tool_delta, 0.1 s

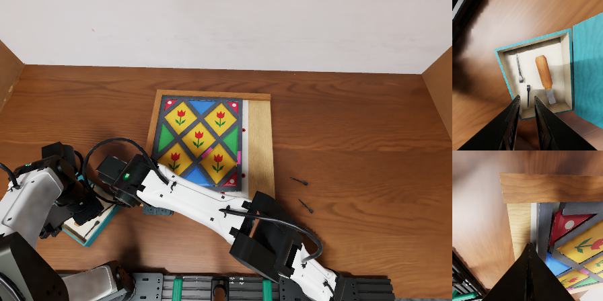R -148 661 177, 3 99 17, 4 -17 98, 0. L -358 690 141, -10 99 -10, -70 0 72, 20. Camera 751, 1 90 43, 100 -2 0

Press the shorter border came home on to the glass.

R503497495500502500501 L500500500500500500501
